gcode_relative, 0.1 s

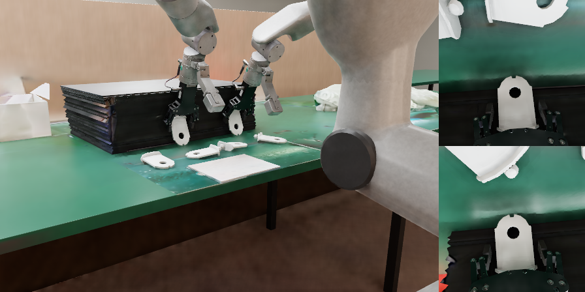R 567 -174 60, 50 0 -86, 0 100 0, 70. L 569 35 61, 36 0 -93, -1 100 0, 70. Camera -354 625 276, 76 -60 -25, -62 -78 0

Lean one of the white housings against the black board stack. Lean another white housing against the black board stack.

T1 G91 G1 X-4.3 Y0.2 Z4.0 A0.0 B0.0 C0.0 S70.4
T2 G91 G1 X-4.2 Y0.1 Z4.0 A0.0 B-0.1 C-0.1 S70.1
